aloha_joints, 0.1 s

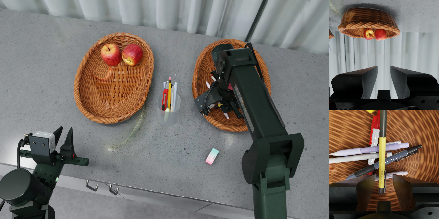R joints 15 146 136 -79 7 -103, 484 -138 41, 4 -12 -99, -88 -48 2, 29. L joints 20 38 8 18 20 5, 284 292 159, 98 -1 -19, 0 100 -1, 24. Camera 93 10 775, 42 5 -90, 14 -99 1
[0.348, 0.662, 0.135, 0.318, 0.341, 0.087, 0.29, 0.258, 2.556, 2.376, -1.373, 0.124, -1.799, 0.35]

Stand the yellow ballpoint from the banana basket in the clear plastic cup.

[0.348, 0.662, 0.135, 0.318, 0.341, 0.087, 0.30, 0.258, 2.555, 2.374, -1.370, 0.124, -1.799, 0.30]
